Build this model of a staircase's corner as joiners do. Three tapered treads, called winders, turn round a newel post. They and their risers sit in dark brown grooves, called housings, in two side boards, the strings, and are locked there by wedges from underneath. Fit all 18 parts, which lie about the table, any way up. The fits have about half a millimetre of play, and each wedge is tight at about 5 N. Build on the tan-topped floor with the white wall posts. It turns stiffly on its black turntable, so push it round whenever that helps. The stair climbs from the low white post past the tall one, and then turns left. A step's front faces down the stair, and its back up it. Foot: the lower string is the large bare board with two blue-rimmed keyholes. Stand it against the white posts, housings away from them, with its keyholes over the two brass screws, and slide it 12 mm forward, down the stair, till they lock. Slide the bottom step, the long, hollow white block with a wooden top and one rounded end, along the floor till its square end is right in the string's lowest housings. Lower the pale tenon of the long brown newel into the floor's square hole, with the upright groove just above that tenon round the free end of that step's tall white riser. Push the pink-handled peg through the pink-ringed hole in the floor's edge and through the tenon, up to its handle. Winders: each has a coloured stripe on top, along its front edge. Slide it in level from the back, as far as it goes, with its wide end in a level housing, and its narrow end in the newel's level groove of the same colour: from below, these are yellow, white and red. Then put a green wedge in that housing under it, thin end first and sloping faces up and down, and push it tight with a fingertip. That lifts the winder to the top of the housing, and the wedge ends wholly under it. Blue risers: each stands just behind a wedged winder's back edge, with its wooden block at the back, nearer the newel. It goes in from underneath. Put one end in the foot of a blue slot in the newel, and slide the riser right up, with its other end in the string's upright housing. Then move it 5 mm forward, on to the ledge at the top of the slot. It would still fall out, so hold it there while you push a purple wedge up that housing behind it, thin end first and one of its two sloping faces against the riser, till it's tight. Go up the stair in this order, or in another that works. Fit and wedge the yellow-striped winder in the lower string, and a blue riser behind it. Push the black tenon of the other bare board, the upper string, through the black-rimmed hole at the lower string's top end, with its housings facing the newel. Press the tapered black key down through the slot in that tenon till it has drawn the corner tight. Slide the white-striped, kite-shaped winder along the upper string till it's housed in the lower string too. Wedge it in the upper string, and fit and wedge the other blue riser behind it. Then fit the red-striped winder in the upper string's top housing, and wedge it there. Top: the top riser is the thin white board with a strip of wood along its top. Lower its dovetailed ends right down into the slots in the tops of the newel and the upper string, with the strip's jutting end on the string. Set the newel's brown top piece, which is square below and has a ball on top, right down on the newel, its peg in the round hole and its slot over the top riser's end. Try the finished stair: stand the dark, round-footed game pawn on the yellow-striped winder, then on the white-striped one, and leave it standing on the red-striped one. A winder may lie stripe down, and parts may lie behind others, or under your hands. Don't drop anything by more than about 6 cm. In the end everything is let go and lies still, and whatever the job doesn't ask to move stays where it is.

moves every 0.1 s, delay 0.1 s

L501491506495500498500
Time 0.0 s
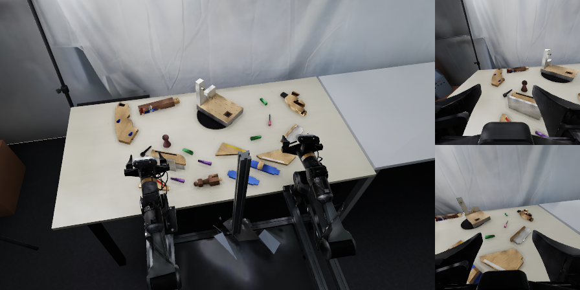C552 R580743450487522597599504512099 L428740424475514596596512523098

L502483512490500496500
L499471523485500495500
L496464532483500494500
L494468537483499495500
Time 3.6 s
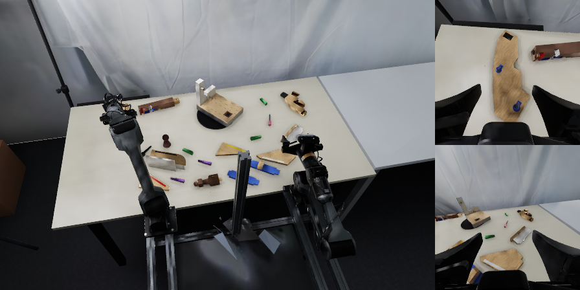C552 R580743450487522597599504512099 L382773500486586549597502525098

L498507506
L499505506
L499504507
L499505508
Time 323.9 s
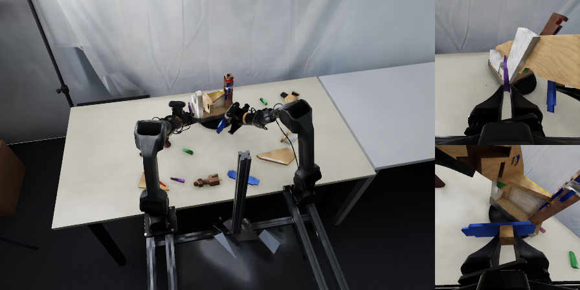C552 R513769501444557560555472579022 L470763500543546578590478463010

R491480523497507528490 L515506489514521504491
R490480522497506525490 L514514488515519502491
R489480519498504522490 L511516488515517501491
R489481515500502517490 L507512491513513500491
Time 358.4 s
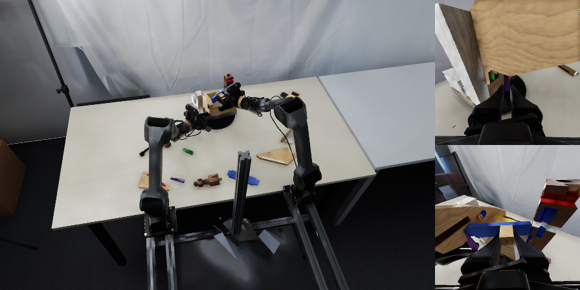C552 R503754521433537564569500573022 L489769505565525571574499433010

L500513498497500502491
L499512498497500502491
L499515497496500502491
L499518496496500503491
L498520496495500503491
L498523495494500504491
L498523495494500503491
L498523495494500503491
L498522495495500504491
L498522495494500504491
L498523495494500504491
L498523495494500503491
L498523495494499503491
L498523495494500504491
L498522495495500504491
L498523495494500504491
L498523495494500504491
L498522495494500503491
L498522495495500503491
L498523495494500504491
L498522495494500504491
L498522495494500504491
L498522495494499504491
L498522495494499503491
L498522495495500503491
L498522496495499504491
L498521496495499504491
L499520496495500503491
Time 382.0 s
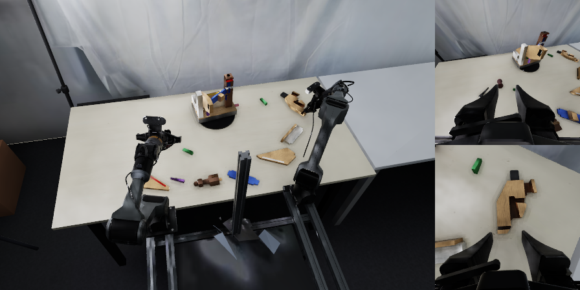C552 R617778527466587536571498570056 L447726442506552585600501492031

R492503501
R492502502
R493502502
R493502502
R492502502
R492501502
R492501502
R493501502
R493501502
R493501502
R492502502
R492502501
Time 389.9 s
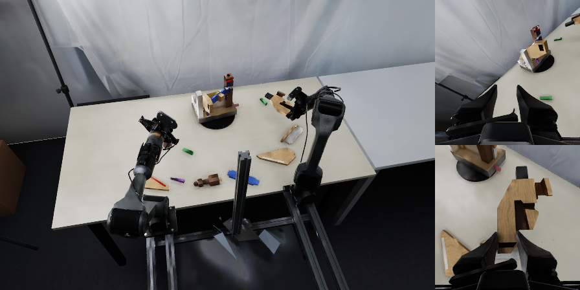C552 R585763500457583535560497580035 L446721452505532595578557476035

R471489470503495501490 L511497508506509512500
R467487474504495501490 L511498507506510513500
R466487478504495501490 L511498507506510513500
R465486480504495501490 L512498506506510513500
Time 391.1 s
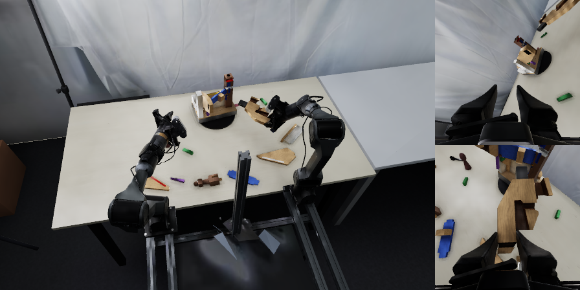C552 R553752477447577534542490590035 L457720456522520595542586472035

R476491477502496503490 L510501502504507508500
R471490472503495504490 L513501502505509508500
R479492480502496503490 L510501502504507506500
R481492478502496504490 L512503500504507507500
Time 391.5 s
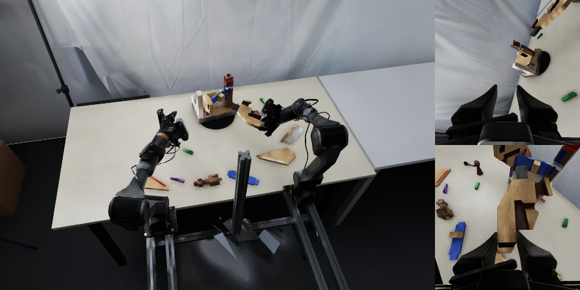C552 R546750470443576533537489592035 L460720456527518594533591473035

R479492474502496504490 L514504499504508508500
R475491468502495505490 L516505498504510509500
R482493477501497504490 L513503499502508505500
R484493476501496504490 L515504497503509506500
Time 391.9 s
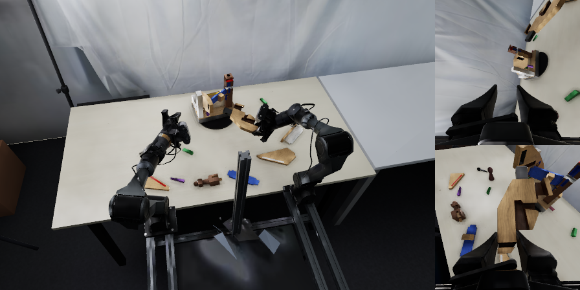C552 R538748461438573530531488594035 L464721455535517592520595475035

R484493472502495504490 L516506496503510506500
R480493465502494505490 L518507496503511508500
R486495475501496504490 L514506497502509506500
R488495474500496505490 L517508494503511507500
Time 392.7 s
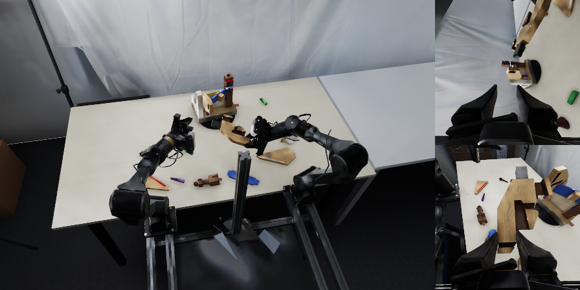C552 R529745443429567522518487597035 L475725451552518583498598480035

R500498501 L529513486505519510500
R500498501 L532514487505521510500
L536513490506522509500
L538511492507522508500
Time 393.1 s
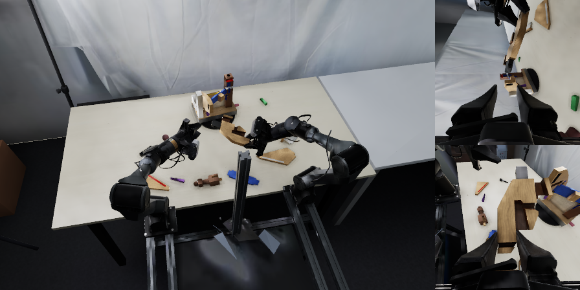C552 R528745443429567523519487597035 L484730446567522571482598487035

L538508494509522507500
L538506495510522505500
L538506493511523504500
L537506492511522503500
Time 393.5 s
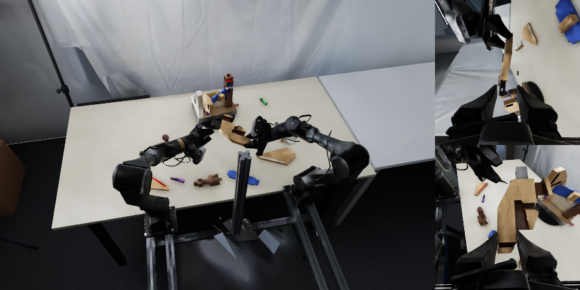C552 R528745443429566524520487597035 L496735444581523554473596499035

L526503495508515501500
L522502496507512500500
L520501497506510500500
L520501498505509499500
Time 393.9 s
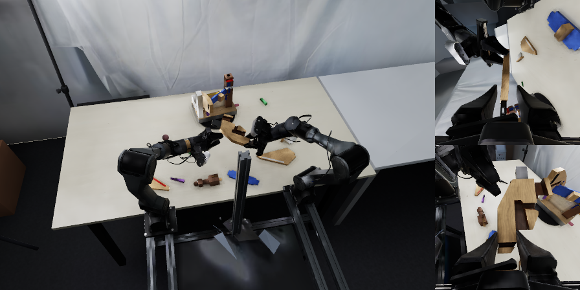C552 R528745443429566524520487597035 L503738442587523543471595510035

L517500499505508499500
L511498501503505498500
L509496504502502498500
L510497504
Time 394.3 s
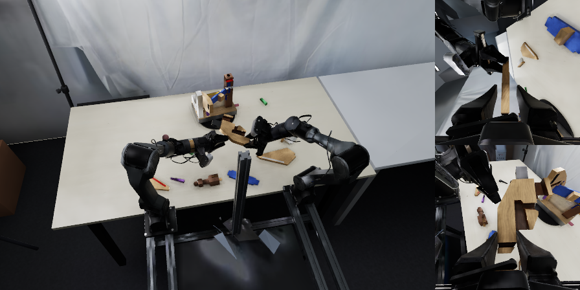C552 R528745443429566524520487597035 L508739441591522536471594516035

L510497505
L509498507501500498500
L509499508
L508499508
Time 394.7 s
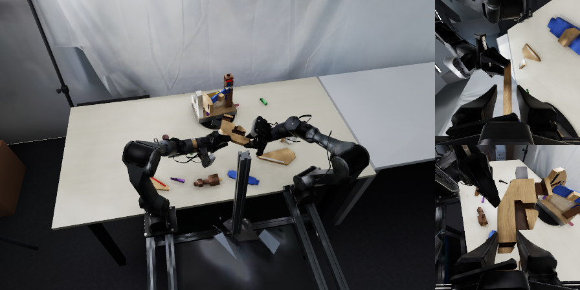C552 R528745443429566524520487597035 L511739441592521534472594518035

L505498507
L502498507
L501499507
L501499507
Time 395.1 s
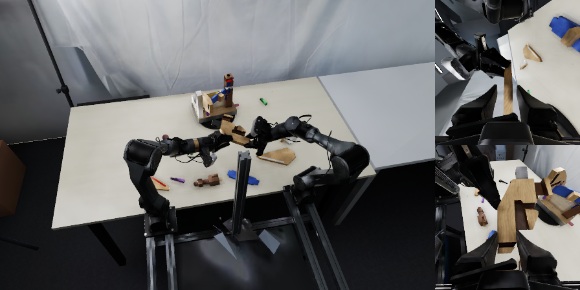C552 R528745443429566524520487597035 L512739441592521534472594518035

L500499506
L500498506
L500498506
L500498506
L500499506
L500499506
L500499505
L500499505
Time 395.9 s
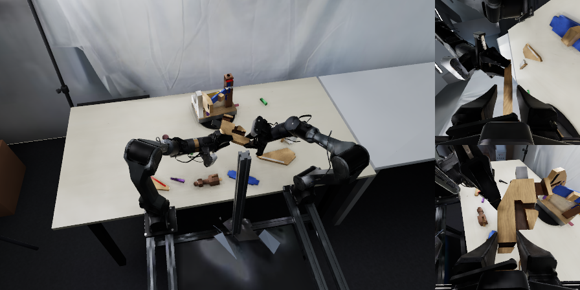C552 R528745443429566524520487597035 L513739441592520534472594518035

L500499505
L500499504
L500499503
L500499503
L500500502
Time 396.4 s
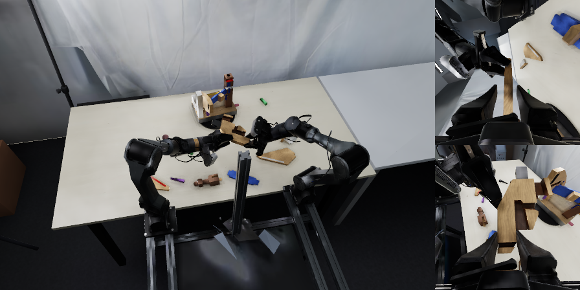C552 R528745443429566524520487597035 L513739442592520535473594518035

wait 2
L506501503
L511503505500501500500
L514503507
L514503507
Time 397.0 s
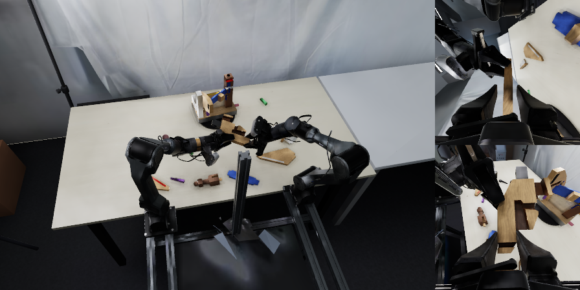C552 R528745443429566524520487597035 L515740443592520534473594518035

L512502505
L510502505
L507502504
L507502504
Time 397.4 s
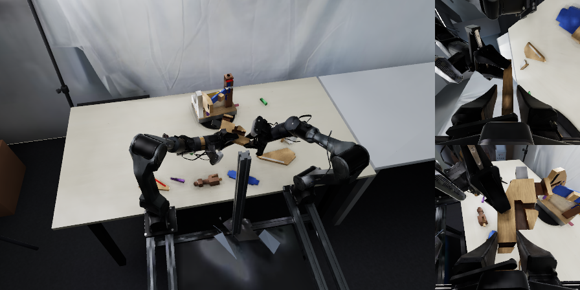C552 R528745443429566524520487597035 L519741445592520534473594518035

L508501503
L508501503
L505500502
L503500501
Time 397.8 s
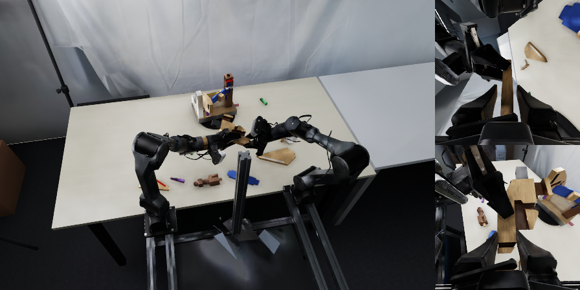C552 R528745443429566524520487597035 L521741445592520534472594518035

hold
hold
L500500501500501500472
L500500501500501500472
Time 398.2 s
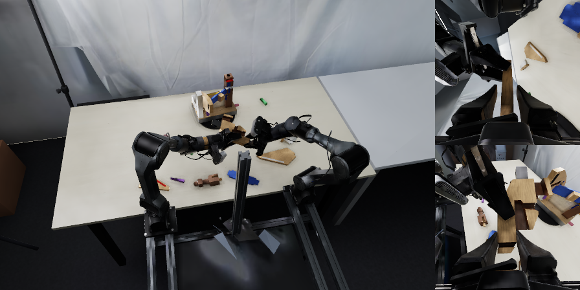C552 R528745443429566524520487597035 L521741446592520534472594518022

L500500501500500500486
L500499499500501499491
L500499500500501500491
L500499500500500500491
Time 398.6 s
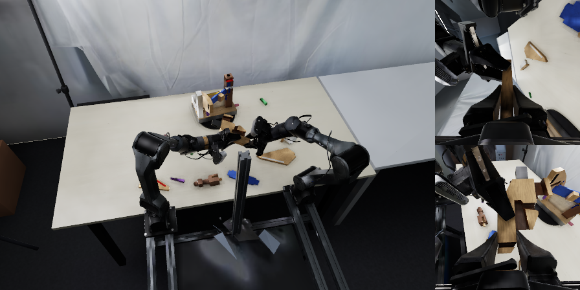C552 R529745443429566524520487597035 L521741446592520534472594518018

hold
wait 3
R500500499500500500514
R500500499500500500513
R500500500500500500508
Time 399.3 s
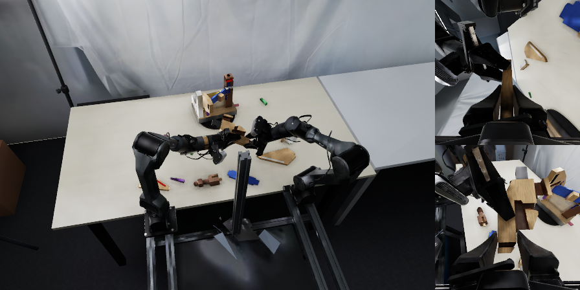C552 R529744443429566524520487597046 L521742446591521535472594518018

L500498499
L501498499
L500498499
L500498499
L501498499
L488492495501501498490
L474485491502501497490
L477486491502501496490
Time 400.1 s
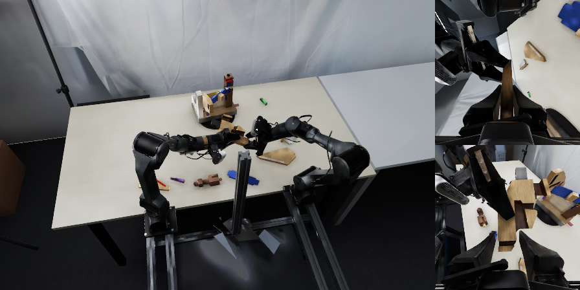C552 R528744443429566524521487597046 L518741446591521535472594518018

R509495497 L477485498501498497490
R517489494498500499500 L475485507501494498490
R518487494496503500500 L477482520500489498490
R514489495494504501500 L482483529500486498490
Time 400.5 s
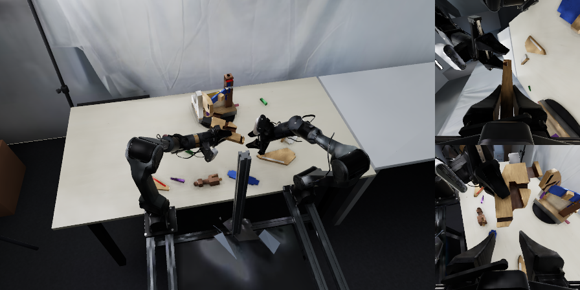C552 R531742443429566525523488597046 L511737448590518540473595518018

R510492497493505501500 L487484533499485498490
R505494500491507502500 L486479537499484497490
R502497502490510504500 L485476539499483495490
R500498503490510504500 L485478536499484495490
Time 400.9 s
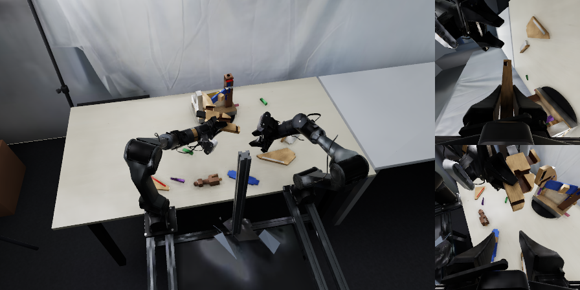C552 R534740443429566525530497595046 L507733458583519553471595512018

R500499505489511504500 L483477536498483495490
R499499506487512505500 L482477536497482494490
R499499506489511505500 L484479531497485494490
R498498508489512505500 L482478530497484493490
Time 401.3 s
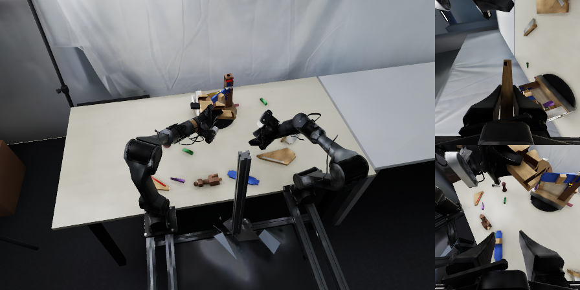C552 R534739443429566525542511590046 L501726471571517569474596503018

R498499509487514506500 L480476532496483492490
R498499508489512505500 L483481526496486493490
R498499509488513506500 L482480525495486492490
R498499510487514506500 L480479527493484491490
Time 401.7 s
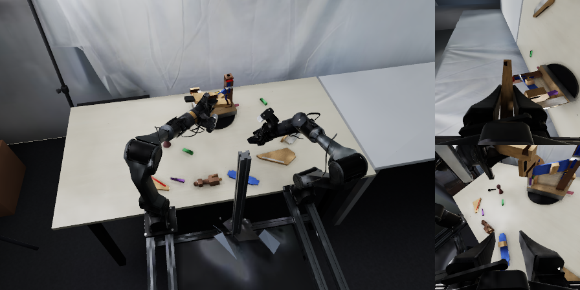C552 R534740445429565526553525581046 L496721480560516578480598495018

R498499511485516507500 L477477528492483488490
R498499512484517507500 L476477527490482487490
R498500512484518508500 L477478524490483485490
R498500512483518508500 L477479522489482485490
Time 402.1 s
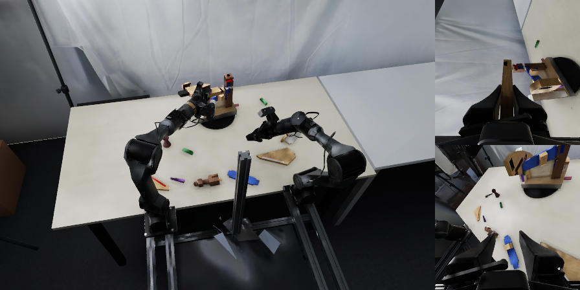C552 R533740448429565527562540567046 L490714488547518586492598484018

R499500512483518508500 L479481518489484484490
R499500512483517508500 L481483515488485484490
R499500512484517508500 L488485514487488483490
R499500512484517508500 L493486514487490482490
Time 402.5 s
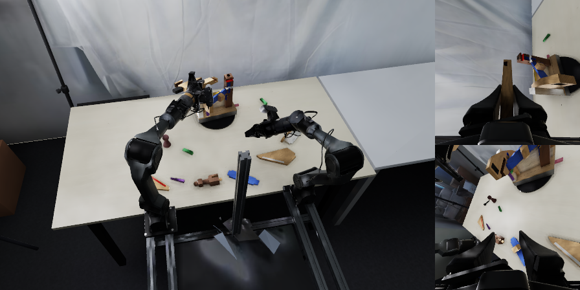C552 R532741451429565528570559541046 L483708495532524592515594470018

R499500512484518508500 L502488520486492481490
R499500513484518508500 L510490526486495481490
R499500513484518508500 L519493529485498481490
R499500512484517508500 L526494529486500482490
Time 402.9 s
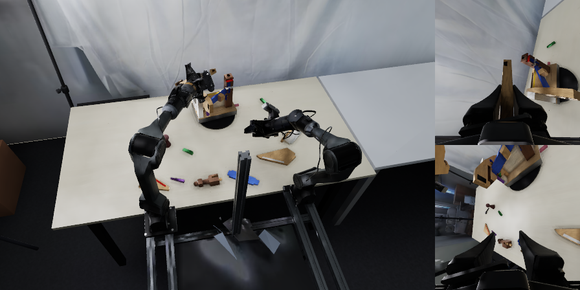C552 R532742454430564531570570515046 L485706503531533589538582457018

R499500511484517508500 L528496527486501481490
R499501511484517508500 L528497525486501482490
R499501512484517508500 L532498520485503481490
R499501512484517508500 L534499517485504481490
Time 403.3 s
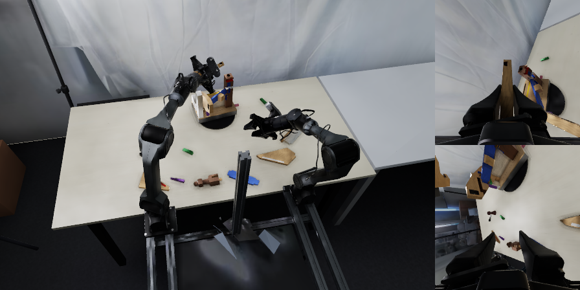C552 R532743457430564532564576488046 L494706513538541583552565444018

R499501512484517509500 L538499512485506481490
R500502511484517509500 L540499508485508481490
R500502511486516508500 L541498502486510482490
R501501510488514507500 L542498498486511483490
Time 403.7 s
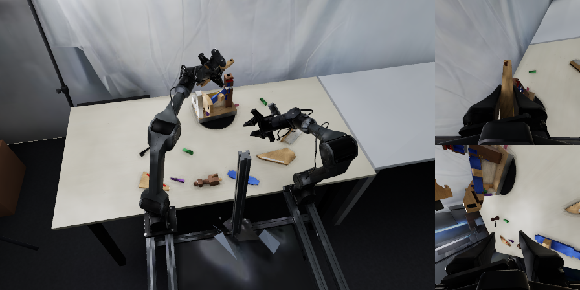C552 R531743460431563534552577463046 L507708518552546572559542431018

R501500507492509504500 L542497493487513484490
R500499505496504502500 L542497488487514484490
R500499504 L540498482488516485490
R501500503 L538497478489517485490
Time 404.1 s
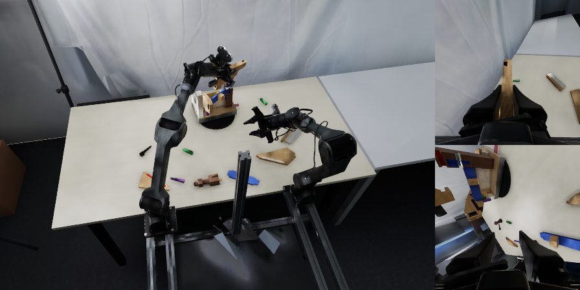C552 R531743462431563535546576454046 L520710516569545557554521418018

R501500502 L534503476490518488490
L530507476492518491490
L521520480494515497490
L514529485495511500490
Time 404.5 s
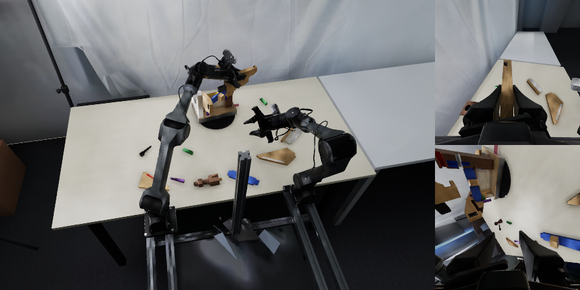C552 R532744462431563535546576454046 L528713510581543540542506409018

L508528489497508502490
L503527490497506502490
L499520490498504501490
L498515491499503501490
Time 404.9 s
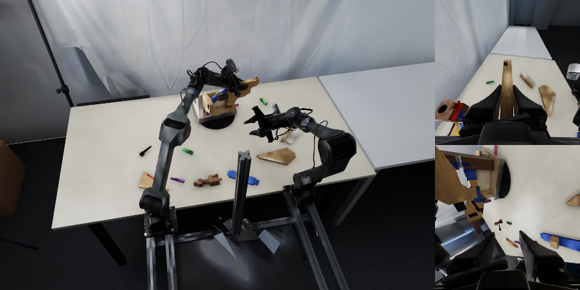C552 R532744462431563535546576454046 L531727506583549528533499406018

L497507493
L497501495502501499490
L498496498503501499490
L496493498
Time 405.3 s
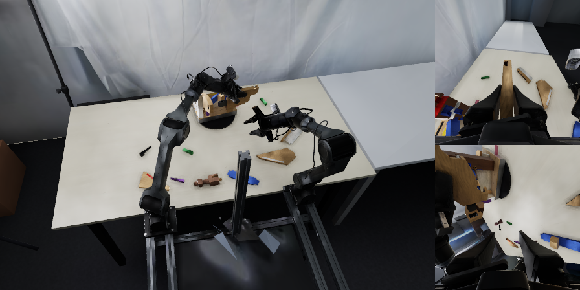C552 R532743462431563535546576454046 L530732504583550525530499405018

L494493497
L492494497
L491493498
L490493499502499498490
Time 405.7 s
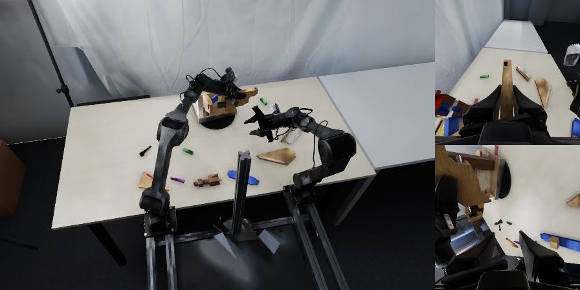C552 R532743463431563535546576454046 L529733502583551525529499404018

L491492499
L494491500
L497490500
L498490500
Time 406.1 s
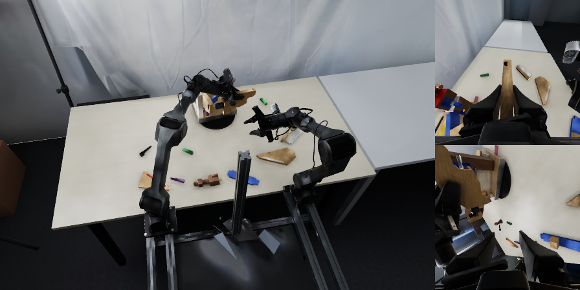C552 R532743463431563535546576454046 L527734502583551525529499404018

L498490500
L499490500
L499490501
L498491501
L498490501
L499490501
L498491501
L498490501
L499490501
L498490501
L498491501
L499491501
L499490501
L498490501
L498491501
L498491501
L498491501
L499490501
L499491501
